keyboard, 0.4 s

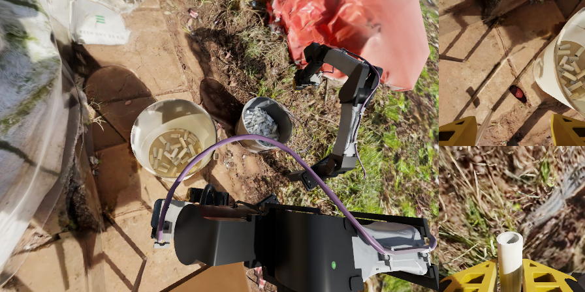R 620 728 592, 12 99 -4, 7 -5 -100, 14. L 28 392 -38, -45 89 5, 10 -1 100, 53. Camera 930, 23 93 28, 97 -24 0

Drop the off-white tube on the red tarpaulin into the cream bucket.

R> a46 r28 s21 k2 q6 x14 L> f1 w1
